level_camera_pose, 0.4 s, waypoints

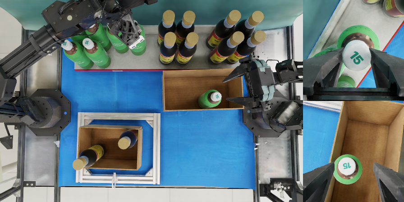R 219 589 67, -67 73 -14, -21 -1 98, 48. L -71 587 263, 28 94 20, 54 2 -84, 29. Camera 870, -2 100 6, 100 2 0
R555647267433573486479499598048 L482647316528594520554502416029

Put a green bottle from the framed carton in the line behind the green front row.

R553653264433572481473500596047 L482652323529594519554500416000
